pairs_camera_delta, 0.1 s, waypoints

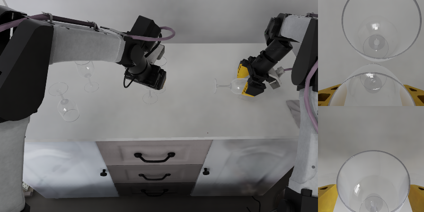R 298 -76 794, -37 58 72, -4 77 -64, 73. L -32 -85 716, 20 17 96, 91 33 -24, 57. Camera 602, 1 -63 -78

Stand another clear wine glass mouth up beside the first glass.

R: position x=-4 y=+5 z=+1 rotation rx=-0.5 ry=-0.4 rz=-0.2 grip=+1 | L: position x=-1 y=+3 z=+2 rotation rx=-0.5 ry=-0.3 rz=+0.1 grip=-5
